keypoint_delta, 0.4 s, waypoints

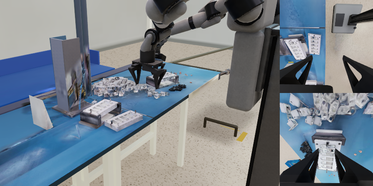R 95 465 1483, 7 99 -9, -60 11 79, 43. L 30 356 1010, 0 100 -1, 82 0 -57, 89. Camera 537, 0 36 93, 100 -1 0

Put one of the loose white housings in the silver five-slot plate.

R503504494488503517500497499 L500500500496500503504500497
